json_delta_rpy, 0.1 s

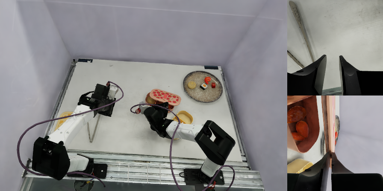R 359 -96 124, 93 -13 -33, 33 -6 94, 4. L 291 224 121, 48 -13 -87, -26 -96 0, 25. Camera -123 32 950, 54 0 -84, 5 -100 3

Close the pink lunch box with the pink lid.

{"right": {"position": {"x": -0.1, "y": 1.3, "z": -2.2}, "rotation": {"roll": -0.1, "pitch": 0.3, "yaw": 0.5}, "grip": 0.00}, "left": {"grip": 0.31}}
